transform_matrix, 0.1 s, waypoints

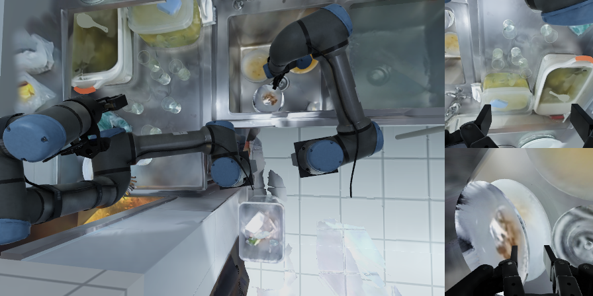R 440 -91 81, -49 40 -78, 59 -50 -63, 32. L 253 413 955, 45 12 -88, 0 99 14, 88. Camera 13 -7 1575, 8 19 -98, -16 -97 -20
right matrix: 0.643 0.592 -0.486 0.440 0.766 -0.501 0.404 -0.091 -0.005 -0.632 -0.775 0.081; gripper: 0.032
left matrix: -0.891 0.002 0.455 0.253 0.065 0.990 0.124 0.413 -0.450 0.140 -0.882 0.955; gripper: 0.088

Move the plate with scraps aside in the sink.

right matrix: 0.641 0.594 -0.485 0.435 0.767 -0.499 0.403 -0.088 -0.002 -0.631 -0.776 0.076
left matrix: -0.890 0.003 0.456 0.253 0.067 0.990 0.124 0.414 -0.451 0.141 -0.881 0.955
